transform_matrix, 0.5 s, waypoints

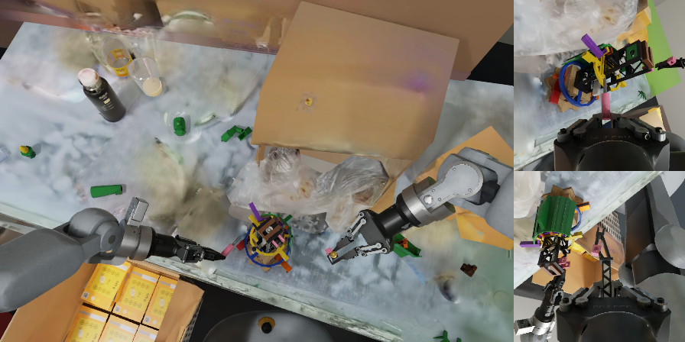R 264 -129 327, -33 67 -67, -91 -42 3, 14. L 294 117 189, -10 -82 -56, -45 -46 76, 14. Camera 151 36 1158, 34 -1 -94, -4 -100 0
right matrix: 0.263 -0.906 -0.332 0.264 -0.613 -0.423 0.668 -0.129 -0.745 0.028 -0.666 0.327; gripper: 0.014
left matrix: 0.887 -0.450 -0.102 0.294 -0.329 -0.462 -0.824 0.117 0.324 0.764 -0.558 0.189; gripper: 0.014

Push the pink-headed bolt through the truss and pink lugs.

right matrix: 0.363 -0.847 -0.388 0.280 -0.467 -0.525 0.711 -0.085 -0.806 -0.077 -0.587 0.352; gripper: 0.000
left matrix: 0.883 -0.408 -0.233 0.264 -0.386 -0.348 -0.854 0.076 0.267 0.844 -0.465 0.227; gripper: 0.000
